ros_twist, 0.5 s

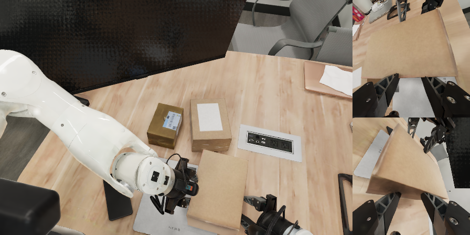R 277 -345 125, 51 62 -59, 74 3 67, 44. L 285 -194 138, 24 -50 -83, -95 8 -31, 45. Camera 33 -205 839, 57 14 -81, 24 -97 0

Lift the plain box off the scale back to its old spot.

right_twist: {linear: {x: 0.041, y: -0.110, z: 0.000}, angular: {x: -0.13, y: -0.01, z: -0.18}}
right_gripper: {position: 0.044}
left_twist: {linear: {x: 0.051, y: -0.110, z: -0.004}, angular: {x: -0.18, y: 0.01, z: -0.13}}
left_gripper: {position: 0.045}
